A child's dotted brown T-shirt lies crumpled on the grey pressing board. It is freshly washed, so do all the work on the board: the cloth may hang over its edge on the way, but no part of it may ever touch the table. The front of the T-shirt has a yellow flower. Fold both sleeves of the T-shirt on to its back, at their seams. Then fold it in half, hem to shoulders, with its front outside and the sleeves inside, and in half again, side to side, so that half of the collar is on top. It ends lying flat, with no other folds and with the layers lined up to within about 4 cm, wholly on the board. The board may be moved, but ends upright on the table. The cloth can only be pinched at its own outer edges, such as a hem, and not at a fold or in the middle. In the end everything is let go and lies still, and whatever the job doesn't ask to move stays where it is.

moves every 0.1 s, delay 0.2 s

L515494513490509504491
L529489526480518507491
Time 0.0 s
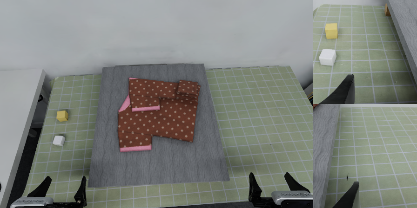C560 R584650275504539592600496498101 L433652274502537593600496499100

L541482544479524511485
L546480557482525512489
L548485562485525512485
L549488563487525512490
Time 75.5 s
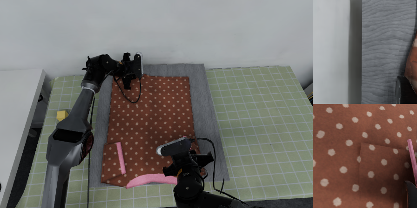C560 R524650293512574566592466521018 L482663382546577544501549413012

R515463490494494510505 L501461509522500500490
R532462491491496510500 L502450514526498500490
R542473492490497508500 L503443517526498499490
R544485492491498505500 L504436518525497498490
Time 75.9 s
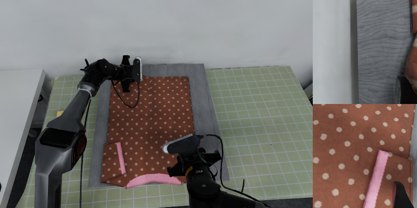C560 R527641292504578563593475525031 L481662380546574550497557418012

R543492492491498504500 L504431518524496497490
R529496494494498503500 L502438516520496496490
R529495494496498504500 L502437514519496496490
R532495494497498506500 L502434512519496496490
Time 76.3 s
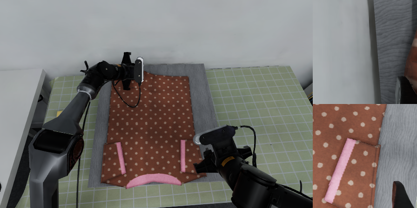C560 R543635290500584554595483526031 L482655382545566560494569428012

R538493495498498507500 L502430512520496496490
R525495497499497506500 L502435511518496496490
R524494498502498505500 L501434509518496495490
R528493498504500506500 L501432507517496495490
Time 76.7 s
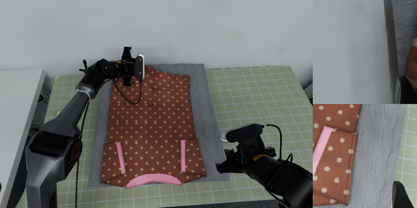C560 R555633288496587549596490525031 L484648384545561565494575434011

R533491498506501506500 L501430506518496495490
R523492499506499505500 L500435505516496495490
R518493500507499503500 L499437505515496495490
R516493501507500502500 L498441504514497495490
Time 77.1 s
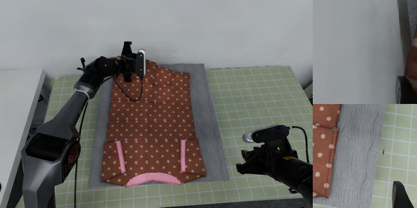C560 R566631287493586550597495522031 L485640384546556569494580440011

R515494502508501501500 L499442503514497495490
R513494502508501501500 L498443503514497495490
R510494502507500501500 L498445503513496494490
R508494502506500500500 L498447504512496494490
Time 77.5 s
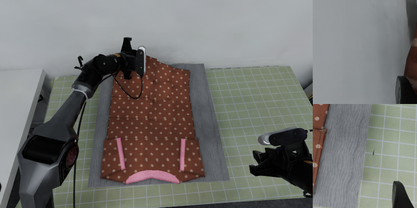C560 R572630286493584554598495520031 L485635383547553571494582443011

R506495503506500500500 L498449504512496495490
R506495503506500500500 L498449504512496495490
R507495503506500501500 L498447503512496495490
R506495503506499501500 L497447504512496494490
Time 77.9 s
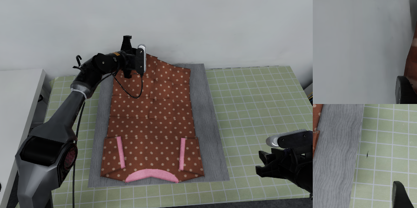C560 R576630286494582557598495518031 L486632383547551572494583445011

R502495503505499500500 L496449504512496495490
R499496504504499500500 L496451504512496495490
R499496504504499500500 L496452505511496495490
R500496504504499500500 L496453505511496495490
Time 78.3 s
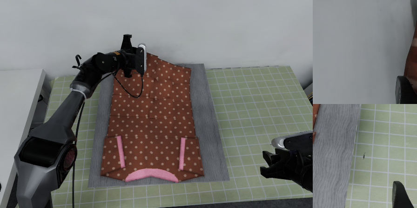C560 R578629286494581559598495517031 L486631383547550572494584445011

R499496504504499500500 L496453505511496495490
R499496504504499500500 L496460504510496495490
R499497503503499500500 L497472503507497496490
R499499502 L499487502503498498490
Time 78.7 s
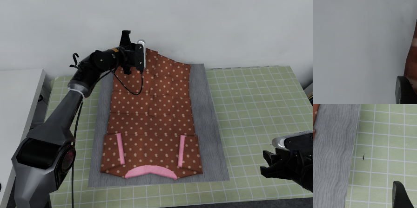C560 R578629286494580560598495517031 L486624383547546576497587450011

hold
L500503500
L500504500
L501504500
